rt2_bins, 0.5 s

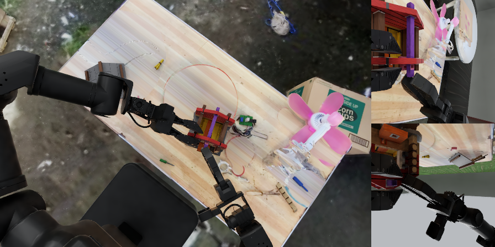R 419 -40 187, 44 90 0, 0 0 100, 23. L 445 17 182, 29 -82 -50, -94 -33 -1, 26. Camera 342 -12 985, 14 11 -98, 62 -78 0

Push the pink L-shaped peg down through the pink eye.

0 118 106 128 128 128 128 198 125 137 154 128 128 128 190
